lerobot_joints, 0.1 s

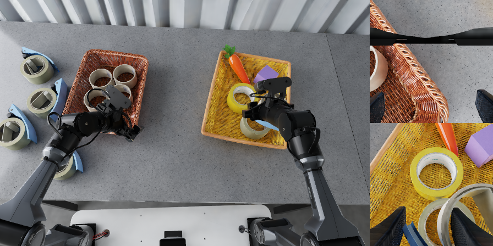R joints 4 77 -68 1 49 -5, 353 -266 178, 62 9 -78, 14 -99 0, 45. L joints -16 87 -63 -25 42 41, 344 134 118, 45 -39 -80, -69 -73 -3, 96. Camera -2 -1 868, 40 -5 -92, -4 -100 4
{"right_j1.pos": 4.5, "right_j2.pos": 77.1, "right_j3.pos": -67.7, "right_j4.pos": 0.7, "right_j5.pos": 49.3, "right_j6.pos": -4.9, "right_grip.pos": 45, "left_j1.pos": -16.0, "left_j2.pos": 86.8, "left_j3.pos": -63.1, "left_j4.pos": -25.0, "left_j5.pos": 42.2, "left_j6.pos": 40.9, "left_grip.pos": 96}

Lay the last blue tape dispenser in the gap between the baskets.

{"right_j1.pos": 8.9, "right_j2.pos": 79.4, "right_j3.pos": -71.8, "right_j4.pos": 8.3, "right_j5.pos": 49.8, "right_j6.pos": -13.0, "right_grip.pos": 33, "left_j1.pos": -15.0, "left_j2.pos": 90.1, "left_j3.pos": -69.4, "left_j4.pos": -33.1, "left_j5.pos": 47.1, "left_j6.pos": 50.3, "left_grip.pos": 97}
